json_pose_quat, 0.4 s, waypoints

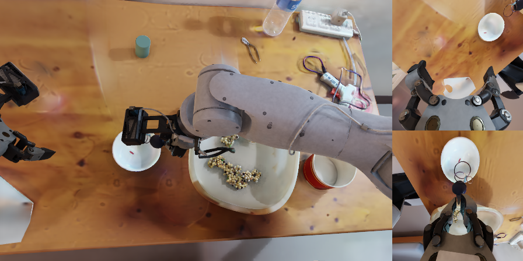R 391 113 128, 2 21 -98, 99 -10 0, 8. L 392 391 187, 42 -39 -82, -69 -73 0, 121. Camera 142 205 874, 34 -19 -92, -4 -98 18
{"right": {"position": [0.391, 0.113, 0.128], "rotation": [0.070, -0.738, -0.666, -0.080], "gripper": 0.008}, "left": {"position": [0.392, 0.391, 0.187], "rotation": [0.110, 0.886, -0.352, 0.281], "gripper": 0.121}}

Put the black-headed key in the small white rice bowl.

{"right": {"position": [0.386, 0.150, 0.102], "rotation": [0.071, -0.736, -0.669, -0.079], "gripper": 0.000}, "left": {"rotation": [0.109, 0.886, -0.352, 0.281]}}
